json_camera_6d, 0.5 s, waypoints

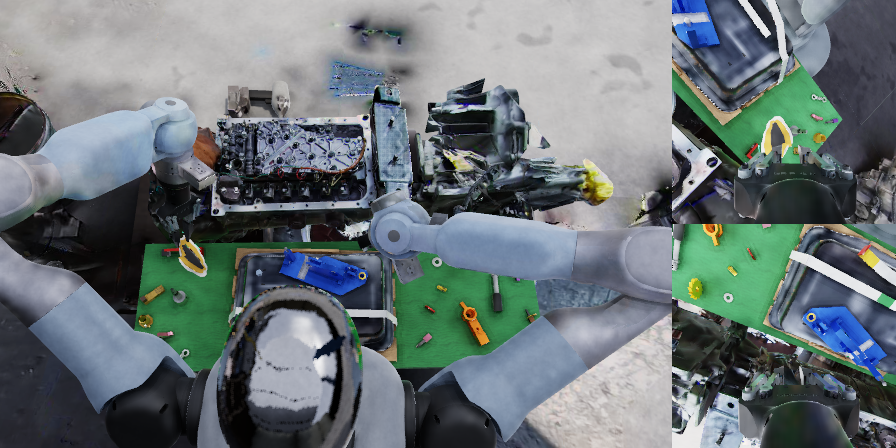R 75 25 1099, -10 5 99, -91 39 -11, 24. L -336 38 1121, -13 72 68, -62 48 -63, 25. Camera 1726, 1 -38 -92
{"right": {"position": [0.075, 0.025, 1.099], "rotation": [0.393, 0.920, -0.006, -0.914, 0.390, -0.109], "gripper": 0.024}, "left": {"position": [-0.336, 0.038, 1.121], "rotation": [0.776, 0.503, -0.381, -0.617, 0.476, -0.627], "gripper": 0.025}}

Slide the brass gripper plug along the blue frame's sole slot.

{"right": {"position": [0.014, 0.041, 1.081], "rotation": [0.690, 0.704, 0.168, -0.680, 0.710, -0.185], "gripper": 0.024}, "left": {"position": [-0.417, 0.096, 1.143], "rotation": [0.983, 0.175, 0.055, -0.063, 0.605, -0.794], "gripper": 0.024}}
